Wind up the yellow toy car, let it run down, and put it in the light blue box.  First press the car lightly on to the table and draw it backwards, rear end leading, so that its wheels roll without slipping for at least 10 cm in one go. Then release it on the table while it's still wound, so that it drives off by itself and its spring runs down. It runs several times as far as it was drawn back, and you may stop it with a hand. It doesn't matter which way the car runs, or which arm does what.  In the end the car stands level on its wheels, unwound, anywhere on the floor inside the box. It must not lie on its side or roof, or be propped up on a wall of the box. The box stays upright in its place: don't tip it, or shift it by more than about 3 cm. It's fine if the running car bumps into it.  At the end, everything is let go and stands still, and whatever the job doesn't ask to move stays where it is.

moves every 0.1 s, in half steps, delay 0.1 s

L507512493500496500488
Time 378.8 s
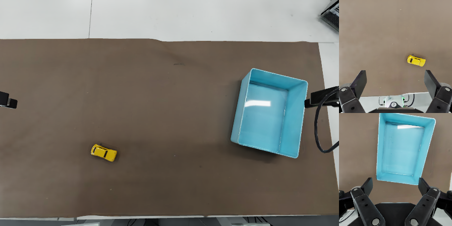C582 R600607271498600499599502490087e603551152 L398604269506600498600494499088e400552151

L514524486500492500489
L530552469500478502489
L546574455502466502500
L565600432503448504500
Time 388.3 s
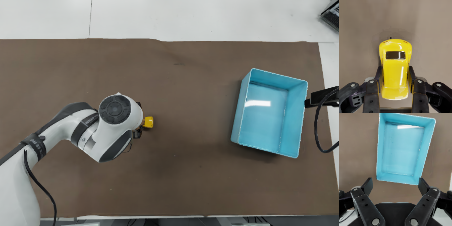C582 R600607271498600499599502490087e603551152 L473682267501600502497498600041e412564176

L508534513
L506532511
L506528511
L506526511
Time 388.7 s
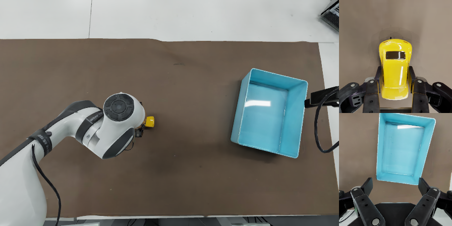C582 R600607271498600499599502490087e603551152 L473685267501600501497499600041e413566179

L506522511
L506520511
L506518513
L506518513
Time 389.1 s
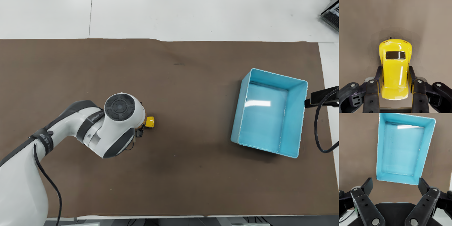C582 R600607271498600499599502490087e603551152 L473686267500600501497499600041e413566179

L508516513
L508516513
L508516511
L508518511
L506518511
L506518511
L506518511
L506518511
L506518511
L508516511
L507512509
L503506508
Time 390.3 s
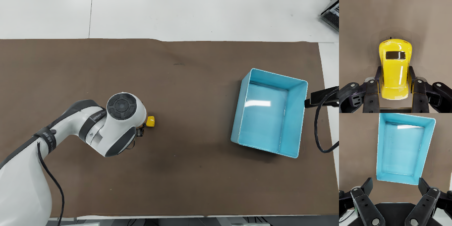C582 R600607271498600499599502490087e603551152 L474687268500600501497499600041e414567180

L497508507
L495506507
L493506507
L493506507
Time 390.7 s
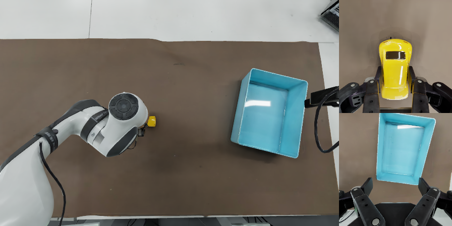C582 R600607271498600499599502490087e603551152 L474687268500600501497499600041e414567180

L493506507
L493506507
L493506507
L493506507
L493506507
L493506507
L496510503
L500512500
L496512501
L492512501
L482512501
L472512500
L455512498
L439512499
L421512497
L409512497
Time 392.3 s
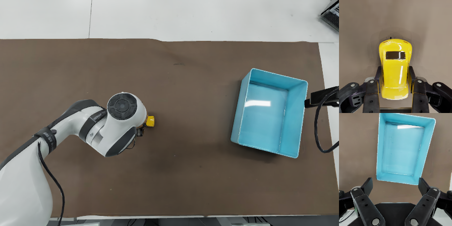C582 R600607271498600499599502490087e603551152 L472687268499600501496499600041e414567180

L404512496
L404512494
L410512493
L414512492499504494490
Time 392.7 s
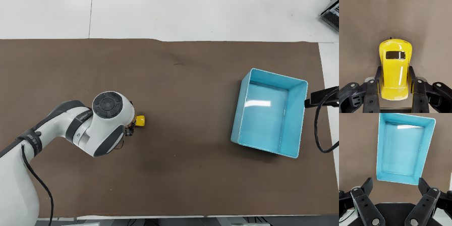C582 R600607271498600499599502490087e603551152 L461687268497600500496500600041e411564177

L420512491499504494490
L424512491501504492490
L434514489501502492490
L440514488501502492490
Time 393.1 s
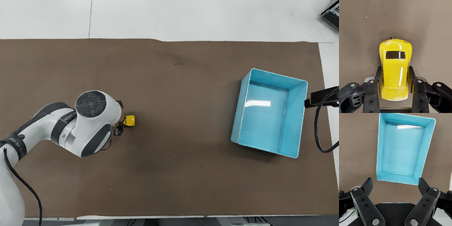C582 R600607271498600499599502490087e603551152 L449687268496600500496500600041e408562175

L452514489501502492490
L464514487499504492490
L476514487499504492490
L484514488499504492490
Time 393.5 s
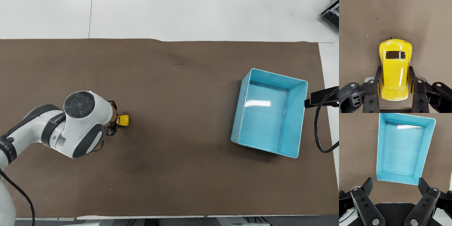C582 R600607271498600499599502490087e603551152 L444687268496600501496499600041e407562174

L488514488499504492490
L490514487499504492490
L490514487499504492490
L490514487499504492490
L490514487499504492490
L490514487499504492490
L490514487499504492490
L490514487499504492490
L490514487499504492490
L490514487499504492490
L490514487499504492490
R488510500500506500488 L490508487499504492535
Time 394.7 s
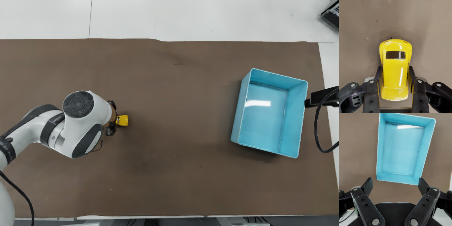C582 R600607271498600499599502490087e603551152 L444687268496600501496499600041e407561174

R476522501500510500488 L490500487499504492535
R448546501500528500489 L490486487499504492535
R422566503500542500500 L492470485499502492528
R397588503500562498500 L497438480499502492514
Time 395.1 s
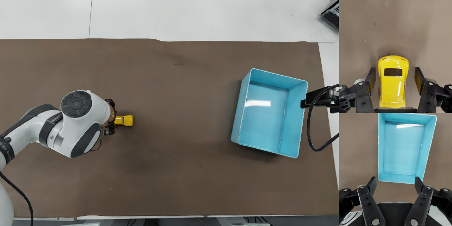C582 R595611271498600499598502479075e602551152 L442687270496600501496499600075e406561173

R385600502502576498500 L503408479497502492500
R389606502502586498500 L502386473497502492500
R397606503502592498500 L502376469495504495500
R413606502499594496500 L501388465495504495500
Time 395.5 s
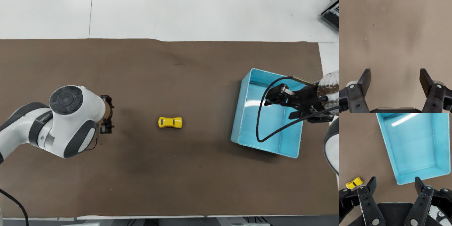C582 R577626271497600500581502442075e600551153 L442675271497600503496497600076e406559169

R424608505499594496500 L503406463493504495500
R434614507499592494500 L505432463493504495500
R441620509501590494500 L507452465493504493500
R452624507501582494500 L509472466491504493500
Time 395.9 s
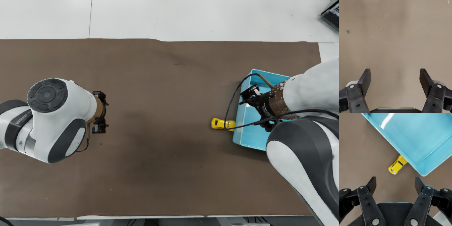C582 R565642271498600499544500410075e597553158 L441663271496600504496496600076e406556163

R460624506501574496500 L509484466491504493500
R475614506501560496500 L509488466491504493500
R483604507501548496500 L510490468493504493500
R493586505501532496500 L510490468493504493500
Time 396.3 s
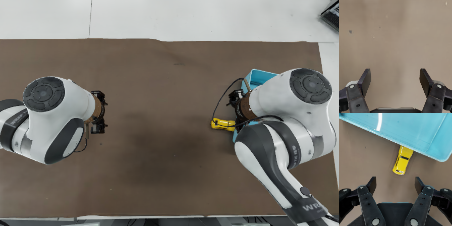C582 R560660271499600498511499401075e596555164 L441662271496600504496496600076e406556162

R497574507504520497500 L510490468493504493500
R499554506504510497500 L510490468493504493500
R501540506503506495500 L510490468493504493500
R503522504 L506490473493502495500
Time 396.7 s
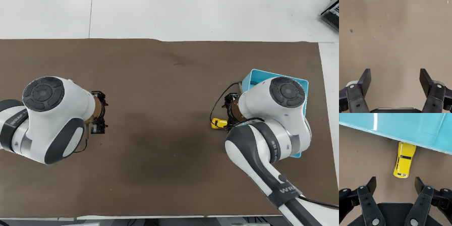C582 R559670271498600498503498400075e595557168 L442662270498600502496498600076e406556162

R503512506 L501492478
R503506506 L498496484
R503504506 L498500488
R503504506 L499502490
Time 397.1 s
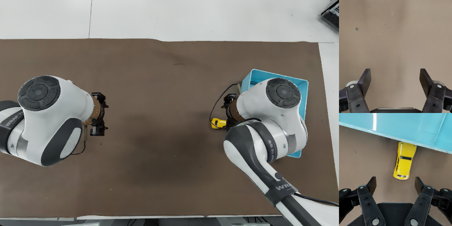C582 R559671271499600498503498400075e595558168 L442661268499600500497500600076e406555161

R503504506 L499504490
R503504504 L499502492
R500504502 L499502492
L499500494
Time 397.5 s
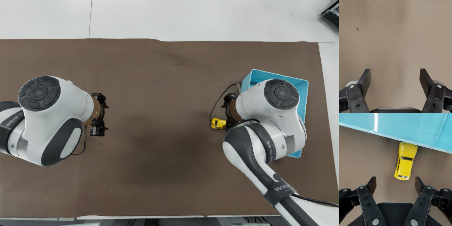C582 R559671272500600499503499400075e594558168 L443661268499600500497500600076e406555161

L499500494
L499500494
L499500494
L497500494
L497500494
L497500494
hold
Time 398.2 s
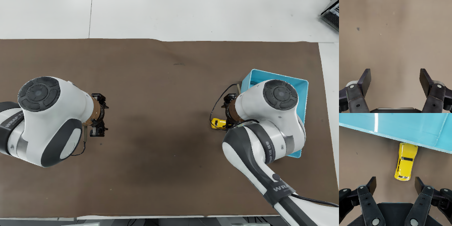C582 R559672272500600500502500400075e594558168 L442661267499600500497500600076e406555161

hold
hold
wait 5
R502508486500508500500
R504518469500516500500
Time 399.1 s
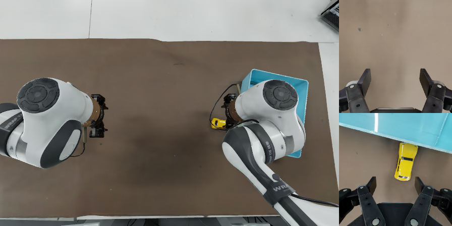C582 R559672272500600500502500400075e594558168 L442661267499600500497500600076e406555160

R505544461500526502500
R506564457500532502500
R507568465500524502500
R505566475500514500500
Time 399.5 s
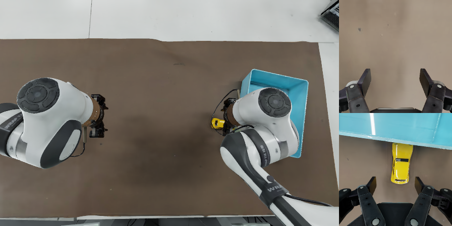C582 R560680268500600500489500401075e594558169 L442661267499600500497500600076e406555160

R502550486500508500500
R501540494
R502522498
R502510498
